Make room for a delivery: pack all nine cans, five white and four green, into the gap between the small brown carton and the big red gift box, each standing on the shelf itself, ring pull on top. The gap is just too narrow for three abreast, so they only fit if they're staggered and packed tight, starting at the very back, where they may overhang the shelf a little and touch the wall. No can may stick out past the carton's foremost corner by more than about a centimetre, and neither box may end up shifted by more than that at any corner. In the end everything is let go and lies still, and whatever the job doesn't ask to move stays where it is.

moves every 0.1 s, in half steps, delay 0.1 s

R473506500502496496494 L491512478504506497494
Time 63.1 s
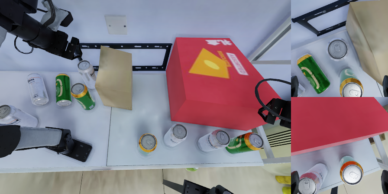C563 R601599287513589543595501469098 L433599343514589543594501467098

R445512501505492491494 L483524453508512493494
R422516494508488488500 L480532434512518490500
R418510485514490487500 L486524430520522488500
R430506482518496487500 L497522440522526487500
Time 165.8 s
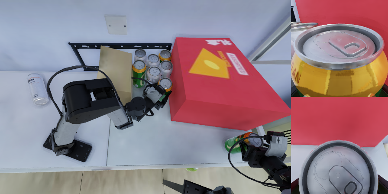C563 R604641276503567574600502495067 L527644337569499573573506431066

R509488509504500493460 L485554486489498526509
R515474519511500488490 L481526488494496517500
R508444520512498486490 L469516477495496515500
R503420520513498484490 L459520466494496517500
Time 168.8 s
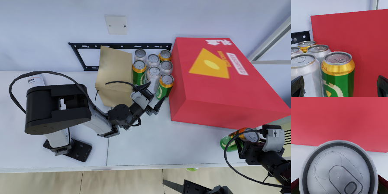C563 R594631277498570572600502501067 L515630325568491573573501432085

R513456522516498486490 L499574497491500531500
R511464519514498489490 L499574497491500531500
R507478513510498494490 L500574496491500531500
R504490506506500496490 L499574497491500531500
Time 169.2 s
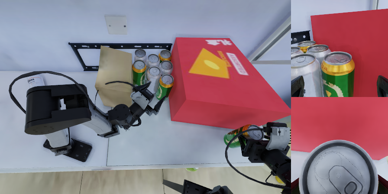C563 R596627280501566575600497501067 L515630325568491573573501432085

R504492505 L499574497491500531500
R504492505 L499574497491500531500
R504494505 L499574497491500531500
R504494505 L499574497491500531500
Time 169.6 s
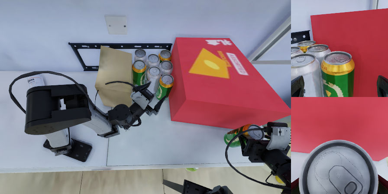C563 R596627280501565576600497501067 L515630325568491573573501432085

R504494505 L499568497493500528500
R504494505 L501558498493500523500
R504494505 L501548498494500520500
R504494505 L502542501495500518500
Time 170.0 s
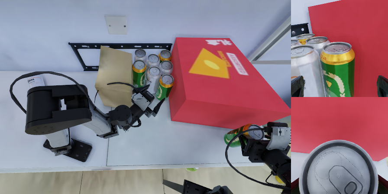C563 R596626280501565576600497501067 L515634324569496573573504431085

R503496504 L502538501496500516500
L502536501497500514500
L502536501495500513500
L502536501495500513500
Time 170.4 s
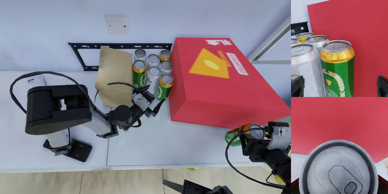C563 R596626280502564577600496501067 L515635324569497573573505431085

L500534500495500513500
L502534501495500513500
R479516496492500503490 L512506495495504506508
R459530493487500504490 L524478488493508501507
R454540488483500507490 L528464485493510496500
R445544485478500507490 L536440496490512493500
R438546484475498505490 L537438507488512496500
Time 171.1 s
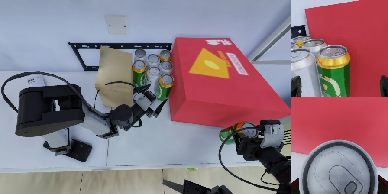C563 R589625281497564577600496507067 L517630323570496571571503430092

R442542486476498503490 L536456509487514503500
R444534492481496502490 L527454514482514504500
R449530499483496498490 L520456519478514507500
R459526501487498495490 L515460519478512507500
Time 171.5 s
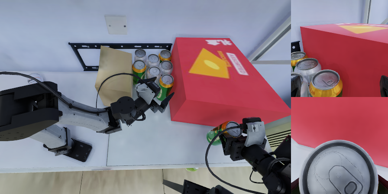C563 R575627282487567573598499518067 L521618324573494568568497427092

R455528509487496495490 L499462520478510504500
R457530514488498494490 L486476520474506507500
R460532520488498494490 L478484520475504510500
R458520526495498493490 L462482526474500507500
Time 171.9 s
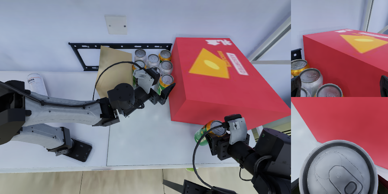C563 R562628282477570568595501532067 L519609328574498567567490426092

R460510531499500493490 L448486527470496505500
R458498535506500492490 L435494530470494507500
R454490537509502491490 L430512527467492508500
R457484541513506491490 L427532524467490512500
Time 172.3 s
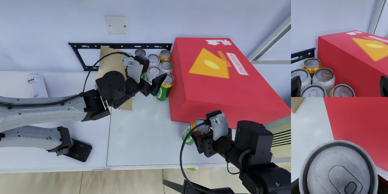C563 R550630284468572562591503542067 L509603333571504570570482431092

R455480544513508491490 L426550521464490513500
R473476545515514492490 L442554513469492513500
R469472552518516491490 L439550514469492513500
R458472555520516492490 L434544516469490511500
